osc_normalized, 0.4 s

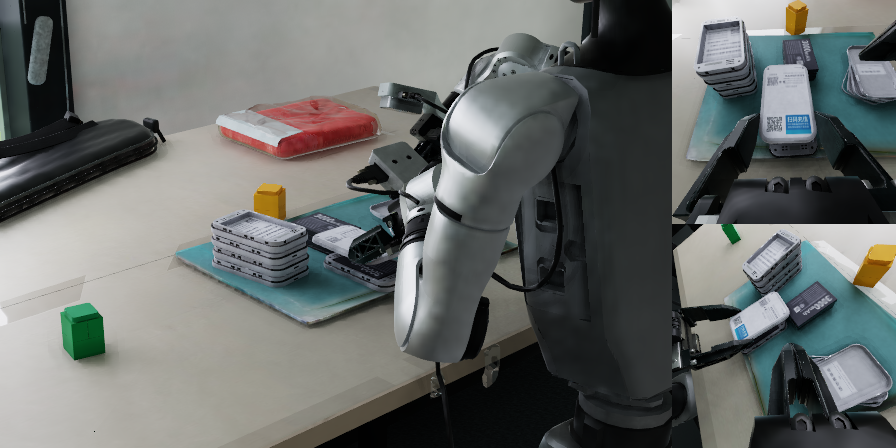R 333 -55 72, 13 72 -68, 86 -43 -28, 0. L 273 29 43, 81 0 -59, 1 -100 1, 59. Camera -626 849 550, 71 -60 -37, -65 -76 0

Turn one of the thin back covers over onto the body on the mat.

[0.001, -0.002, 0.000, 0.000, 0.000, 0.000, 1.00, -0.037, -0.026, -0.006, -0.014, -0.020, 0.038, -0.19]
